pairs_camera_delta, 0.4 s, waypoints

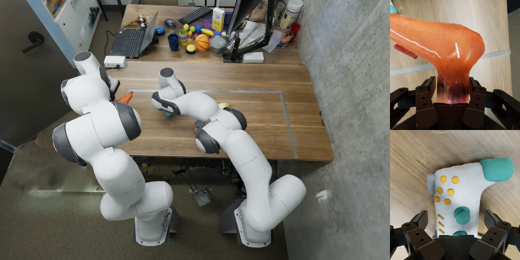R -177 -173 1364, -11 35 93, -72 62 -32, 85. L -448 -142 1131, 0 46 89, -24 86 -45, 49. Camera 1156, 1 -46 -89

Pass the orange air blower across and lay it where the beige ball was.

R: position x=+10 y=-19 z=-60 rotation rx=-0.3 ry=-0.8 rz=-0.2 grip=+1 | L: position x=+19 y=+0 z=-4 rotation rx=-0.8 ry=+2.7 rz=-2.7 grip=-40
